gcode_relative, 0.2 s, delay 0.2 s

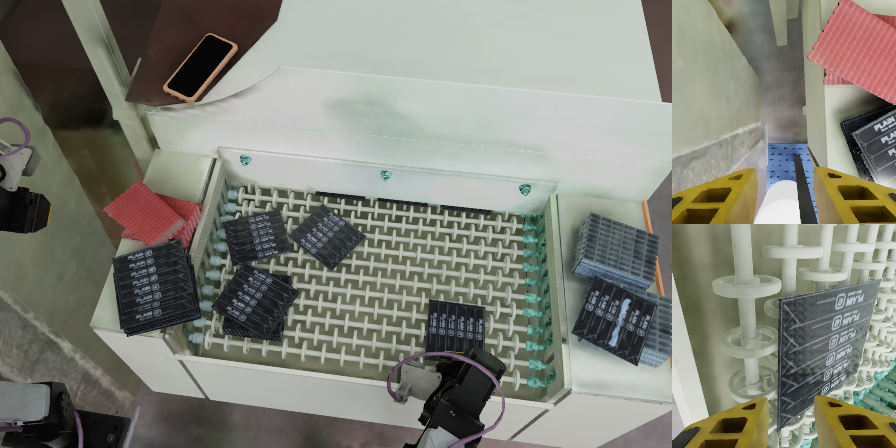R 207 -360 161, 65 -2 -76, 76 7 65, 24. L 273 361 418, 44 1 -90, 0 -100 -1, 29. Camera -147 -201 1213, 51 8 -86, 15 -99 0

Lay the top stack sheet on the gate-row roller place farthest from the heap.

T1 G91 G1 X17.0 Y31.2 Z20.2 A-1.2 B-2.8 C5.4 S66.1
T2 G91 G1 X0.0 Y0.0 Z0.0 A0.0 B0.0 C0.0 S29.6
